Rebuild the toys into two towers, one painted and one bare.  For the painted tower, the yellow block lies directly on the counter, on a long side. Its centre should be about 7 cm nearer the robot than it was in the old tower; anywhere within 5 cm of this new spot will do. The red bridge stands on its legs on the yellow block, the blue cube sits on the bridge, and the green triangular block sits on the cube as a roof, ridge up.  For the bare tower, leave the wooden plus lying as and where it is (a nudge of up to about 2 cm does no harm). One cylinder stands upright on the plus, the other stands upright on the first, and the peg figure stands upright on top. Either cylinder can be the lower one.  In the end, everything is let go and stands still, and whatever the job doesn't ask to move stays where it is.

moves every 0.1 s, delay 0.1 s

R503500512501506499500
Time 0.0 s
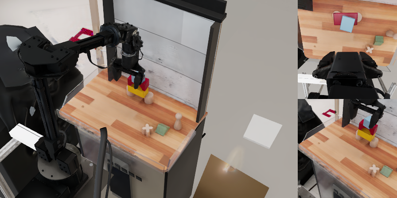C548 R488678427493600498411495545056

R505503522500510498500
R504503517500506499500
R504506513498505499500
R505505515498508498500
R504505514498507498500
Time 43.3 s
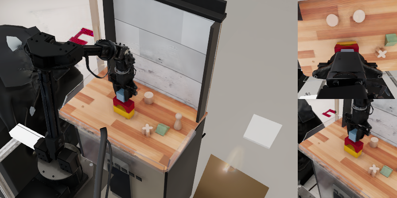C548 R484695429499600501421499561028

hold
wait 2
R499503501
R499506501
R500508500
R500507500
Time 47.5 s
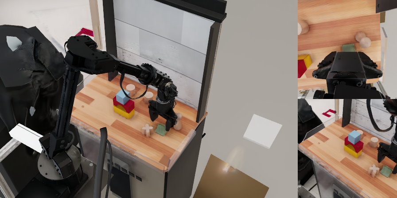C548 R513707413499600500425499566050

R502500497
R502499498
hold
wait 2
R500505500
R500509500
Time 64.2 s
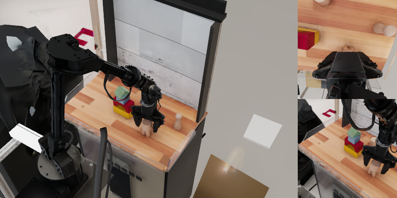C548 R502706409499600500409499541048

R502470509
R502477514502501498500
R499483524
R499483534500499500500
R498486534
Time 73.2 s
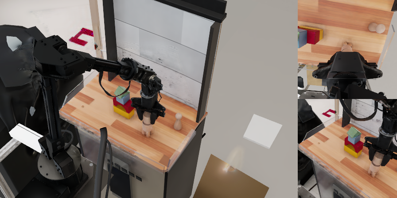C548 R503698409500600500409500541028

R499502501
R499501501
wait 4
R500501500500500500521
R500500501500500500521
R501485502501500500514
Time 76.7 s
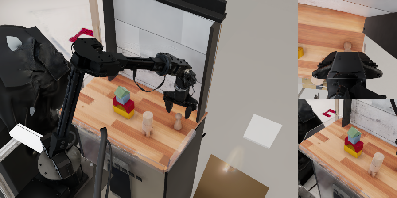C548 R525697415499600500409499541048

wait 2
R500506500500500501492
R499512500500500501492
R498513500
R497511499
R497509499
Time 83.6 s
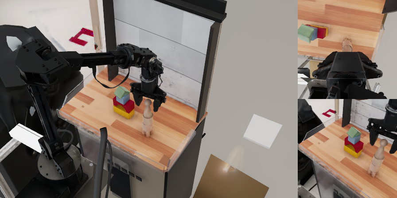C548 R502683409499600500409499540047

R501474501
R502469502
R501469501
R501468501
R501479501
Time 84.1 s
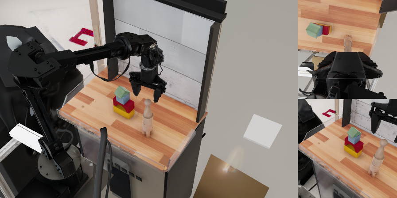C548 R502670409498600499408498540049

R501491500
R500497499
R500497500
R500497500
R500497500
R500497500
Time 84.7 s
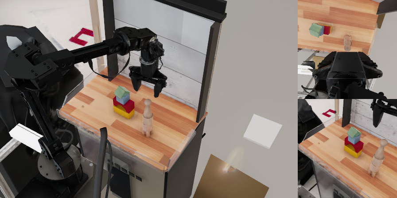C548 R502668409499600500408499540049

hold
hold
hold
hold
hold
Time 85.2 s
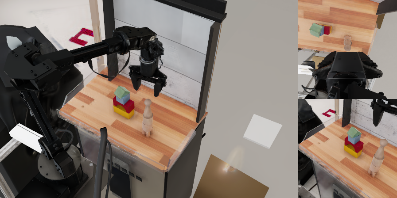C548 R502668409499600500408499540049

hold
hold
hold
hold
hold
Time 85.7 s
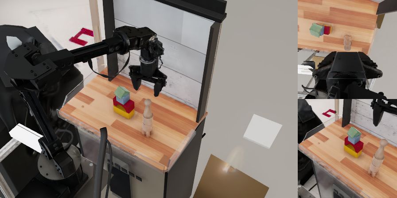C548 R502668409499600500408499540049

hold
hold
hold
hold
hold
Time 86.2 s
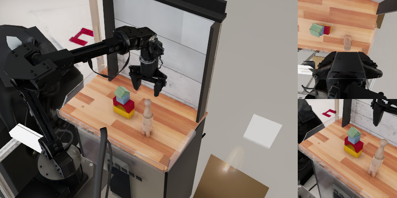C548 R502668409499600500408499540049

done
